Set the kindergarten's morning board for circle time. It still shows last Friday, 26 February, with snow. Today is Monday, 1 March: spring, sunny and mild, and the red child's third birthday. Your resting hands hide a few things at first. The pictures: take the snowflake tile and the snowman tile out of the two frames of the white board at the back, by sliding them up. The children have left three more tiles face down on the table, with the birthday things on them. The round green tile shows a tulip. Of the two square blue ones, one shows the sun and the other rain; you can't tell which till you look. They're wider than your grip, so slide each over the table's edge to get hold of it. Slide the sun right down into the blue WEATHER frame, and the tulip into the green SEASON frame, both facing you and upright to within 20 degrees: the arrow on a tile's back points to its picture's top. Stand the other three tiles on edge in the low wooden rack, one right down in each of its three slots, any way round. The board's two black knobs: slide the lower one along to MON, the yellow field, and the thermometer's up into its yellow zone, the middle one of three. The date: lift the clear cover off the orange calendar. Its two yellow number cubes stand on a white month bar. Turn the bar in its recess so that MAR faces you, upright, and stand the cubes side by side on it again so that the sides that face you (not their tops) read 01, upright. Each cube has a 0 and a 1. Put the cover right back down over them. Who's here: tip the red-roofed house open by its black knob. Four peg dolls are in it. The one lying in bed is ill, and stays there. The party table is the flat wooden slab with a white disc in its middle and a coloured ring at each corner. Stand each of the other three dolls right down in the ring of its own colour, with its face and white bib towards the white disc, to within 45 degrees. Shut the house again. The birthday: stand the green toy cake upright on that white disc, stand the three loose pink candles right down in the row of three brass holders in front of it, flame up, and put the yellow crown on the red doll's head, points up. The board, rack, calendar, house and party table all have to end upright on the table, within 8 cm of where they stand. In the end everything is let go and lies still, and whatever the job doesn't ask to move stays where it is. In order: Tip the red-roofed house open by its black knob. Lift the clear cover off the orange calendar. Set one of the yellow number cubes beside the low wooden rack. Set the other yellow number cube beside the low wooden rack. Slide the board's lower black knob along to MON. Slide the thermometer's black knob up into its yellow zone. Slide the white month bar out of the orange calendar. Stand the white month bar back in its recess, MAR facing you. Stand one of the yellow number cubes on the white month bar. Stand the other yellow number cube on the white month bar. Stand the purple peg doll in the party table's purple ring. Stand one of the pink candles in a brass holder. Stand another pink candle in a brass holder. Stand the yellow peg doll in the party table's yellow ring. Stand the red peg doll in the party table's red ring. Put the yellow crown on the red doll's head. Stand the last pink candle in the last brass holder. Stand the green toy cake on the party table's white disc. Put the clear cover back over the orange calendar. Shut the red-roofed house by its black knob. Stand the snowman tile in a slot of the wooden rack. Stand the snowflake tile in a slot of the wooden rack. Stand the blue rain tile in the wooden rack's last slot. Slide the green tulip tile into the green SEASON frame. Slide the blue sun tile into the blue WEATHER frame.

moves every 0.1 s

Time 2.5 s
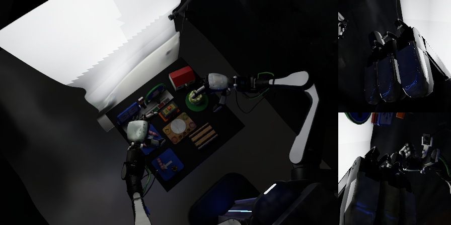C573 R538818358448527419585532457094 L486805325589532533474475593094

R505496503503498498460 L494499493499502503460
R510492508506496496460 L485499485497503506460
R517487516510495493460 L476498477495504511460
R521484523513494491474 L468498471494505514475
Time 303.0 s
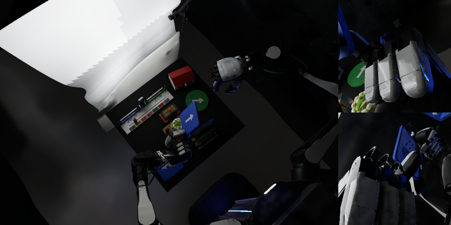C573 R552782358482560422597522494025 L517792318524469592585552495006

R488483482495499506500 L524491507501505491498
R488485480495499506500 L518495505501503494498
R485483477494499507500 L514498504501502495498
R483480472493498507500 L513499504501502494498
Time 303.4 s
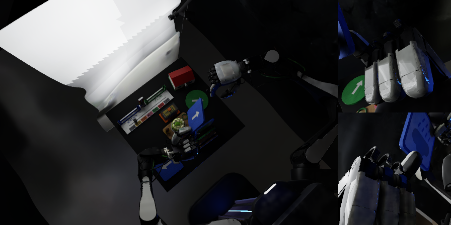C573 R546774350477551417595530493025 L522790320524466591589544493006

R489487480495498504500 L511499502501503496498
R490490483496499505500 L508500500501502498498
R489490482495499505500 L503500500
R490491481494499504500
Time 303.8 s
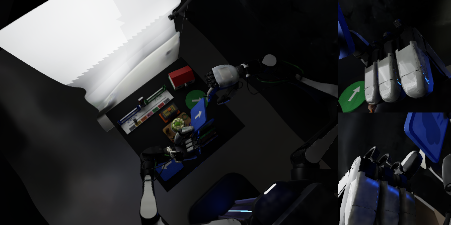C573 R542770343475544414593537492025 L524790320525465590590542492006

R491493484496499504500
R492495487497499503500
R494496489497499502500
R496497493
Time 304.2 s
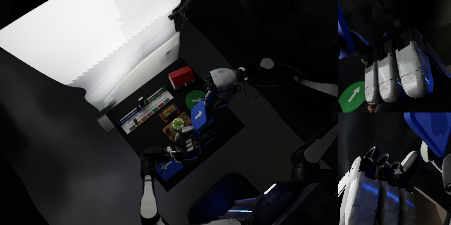C573 R539768339474539412591540491025 L525790320525465590590542491006

R497498494498499501500
R496499494498499501500
R496499492498499501500
R495499492498500502500
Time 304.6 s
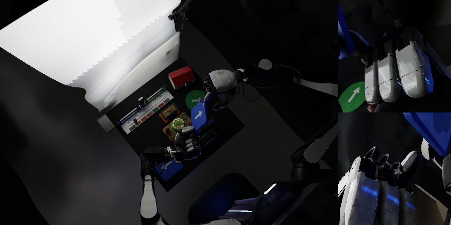C573 R538767337474537411590542491025 L525790320525465590590542491006

R496499493
R498501495
R499501497
hold
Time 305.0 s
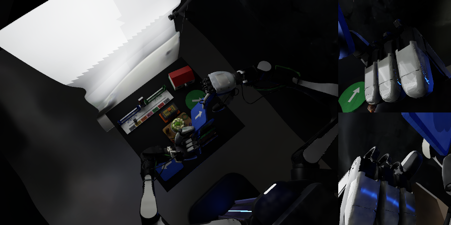C573 R537767335473536410590542490025 L525790320525465590590542491006

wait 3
R504500507501500499500
R509501516503501497500
R514507526506502495500
R517513531509503493500
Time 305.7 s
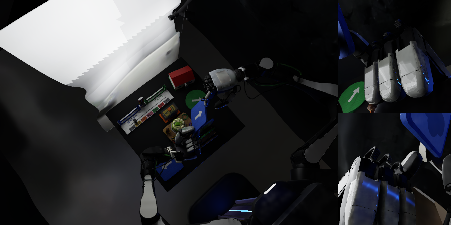C573 R541769340476541412593537493025 L525790320525465590590542491006

R518515532509503492500
R517517531509502493500 L499500500501501502498
R517519530508502493500 L498501500502501505498
R518521528507502492500 L497501500503500507498
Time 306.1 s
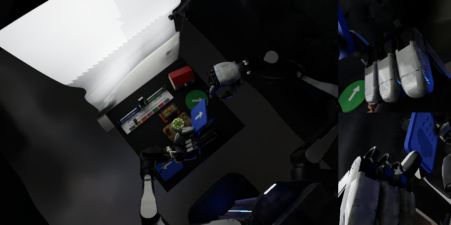C573 R547776351480554418596528494025 L525791320528465589589545491006

R512514519505501495500 L497499500503500505498
R512515519505501495500 L498500500504501507498
R514520521506500493500 L499502499505502510498
R516525525508501491500 L499503499506502511498
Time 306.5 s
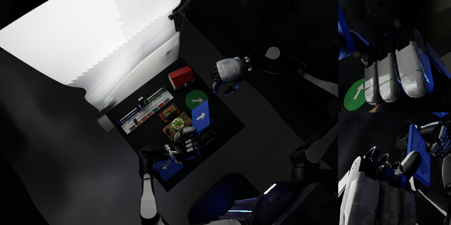C573 R552783359483562423598520495025 L526791320534462586583555491006

R511517518505501494500 L498501500504500508498
R511516516504500495500 L498501500504501508498
R513520520505500494500 L500501499505502510498
R516525524506501492500 L501501498506503511498
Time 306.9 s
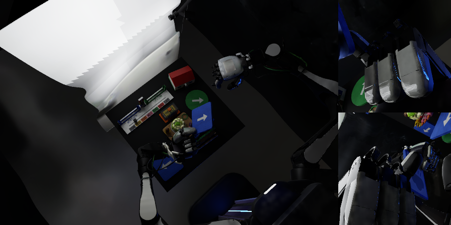C573 R557791367488569429599513496025 L526793319541462583576565493006

R511517516504502495500 L500500499504501507498
R510517514504501495500 L499500499504501508498
R512522518505501494500 L500502499505502510498
R515527522506501493500 L500501499507502512498
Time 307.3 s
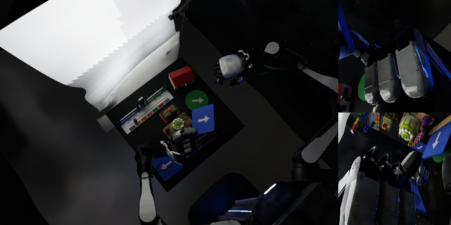C573 R562799374493576435600506497025 L526794319548462579567574495006

R511519516503502495500 L500500500505501508498
R508516510501502496500 L500500499506502510498
R507518511503500496500 L501503498508503515498
R505514507501500496500 L501503498509504517498
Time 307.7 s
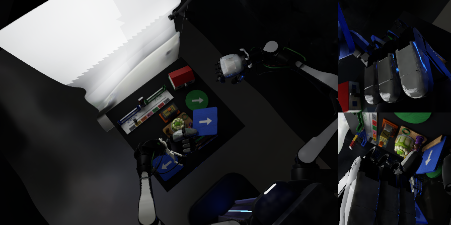C573 R565806379497579438600501496025 L527795318558464574553585500006

R502506503 L500502498510504517498
L501502498510503518498
L501502498510503518498
L501501498510503517498
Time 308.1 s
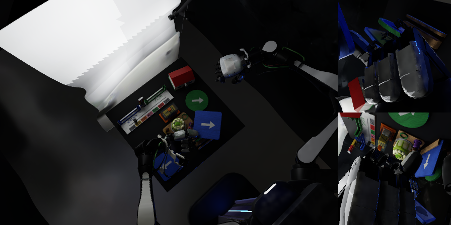C573 R565807379497579438600500495025 L528798317570471565530595509006

L501501498510503517498
L502502498510504518498
L502502498511504518498
L502501498511504517498
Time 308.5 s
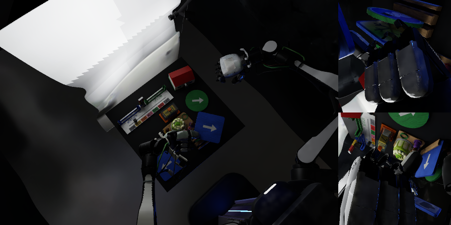C573 R565807379497579438600500495025 L528800316580482558507598521006

L502501497510504517498
L503501497510504517498
L503501497511504517498
L504502497511504517498
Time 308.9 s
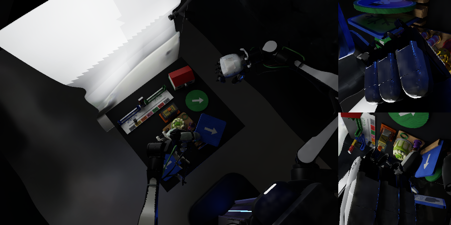C573 R565807379497579438600500495025 L529802315586495551485593534006

L503502497510504517498
L504502497510505517498
L504502497511505518498
L505502497511505518498
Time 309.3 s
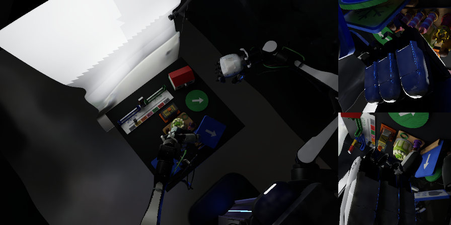C573 R565807379497579438600500495025 L530804315588511547465581547006

L505502496510505517498
L505503495510505517498
L505505495509505517498
L505505494509505518498
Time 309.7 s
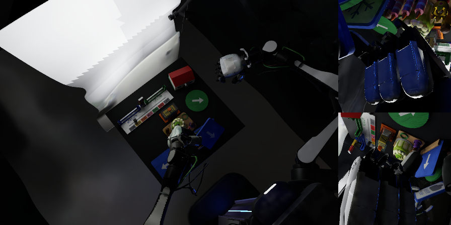C573 R565807379497579438600500495025 L530805314586526544450564559006

L506505494509505518498
L508504495510506517498
L510504496510507517498
L509505495509507517498
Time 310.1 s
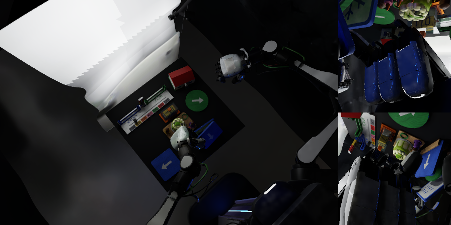C573 R565807379497579438600500495025 L532807313580541544441541569006

L507506495509506517498
L507506495509506517498
L508506495509506518498
L509505495509506517498
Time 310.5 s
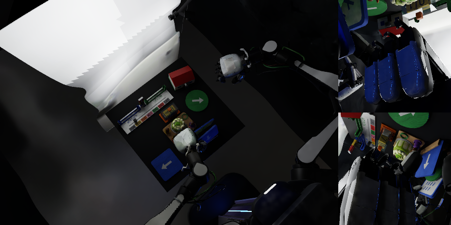C573 R565807379497579438600500495025 L532810312570554546438516577006

L509506495509506517498
L508507496506504513498
L508508497504503508498
L507506499504503505498
